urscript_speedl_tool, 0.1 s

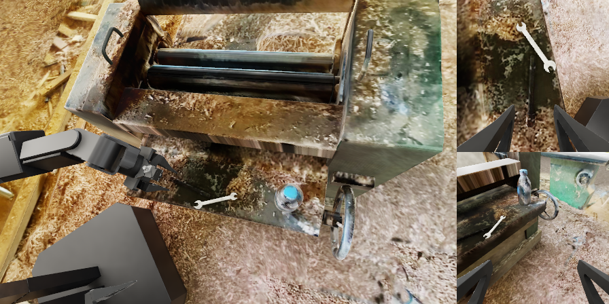R -286 504 -141, 80 37 47, 50 0 -87, 99. L -278 570 132, 50 84 -19, -39 2 -92, 44. Camera 651, -20 93 32, 98 21 0

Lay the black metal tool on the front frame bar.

speedl(in_tool([0.000, 0.000, 0.000, 0.00, 0.00, 0.00]), a=5) # right
rq_move(3) # right
speedl(in_tool([-0.004, 0.006, 0.058, -0.06, -0.05, 0.10]), a=5) # left
rq_move(142) # left
